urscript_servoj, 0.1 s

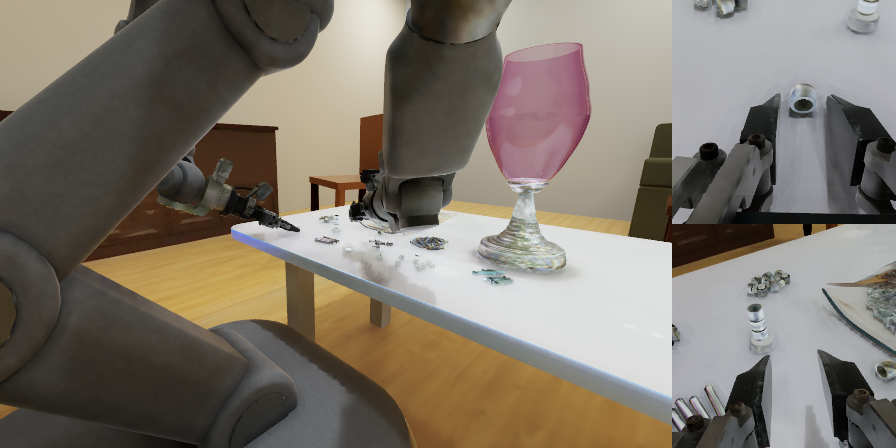R joints -77 65 -7 78 3 22 -18, 267 42 58, 47 81 -34, 87 -50 0, 30. L joints 68 -43 54 -78 -28 -46 -47, 203 212 11, 86 -24 -46, -27 -96 0, 28. Camera -287 -452 217, 68 70 -23, 72 -70 0
servoj([-1.3422, 1.1292, -0.1258, 1.3606, 0.0537, 0.3925, -0.3057]) # right
rq_move(168) # right
servoj([1.1945, -0.7504, 0.9436, -1.3543, -0.4877, -0.7984, -0.8235]) # left
rq_move(174) # left

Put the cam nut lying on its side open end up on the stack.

rq_move(172) # right
servoj([1.2154, -0.7571, 0.9083, -1.3503, -0.4726, -0.7893, -0.8159]) # left
rq_move(194) # left
